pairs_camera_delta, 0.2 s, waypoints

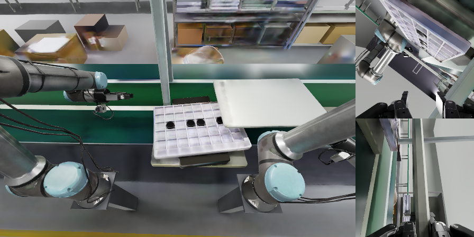R 649 17 665, -43 -74 52, 1 -58 -81, 21. L -247 -113 723, 100 3 -4, 5 -29 96, 47. Camera 744, -1 -60 -80

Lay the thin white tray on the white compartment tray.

R: position x=-14 y=-3 z=+2 rotation rx=+0.0 ry=+0.0 rz=-0.2 grip=-20 | L: position x=+24 y=+4 z=+3 rotation rx=-0.1 ry=+0.6 rz=+1.0 grip=+1
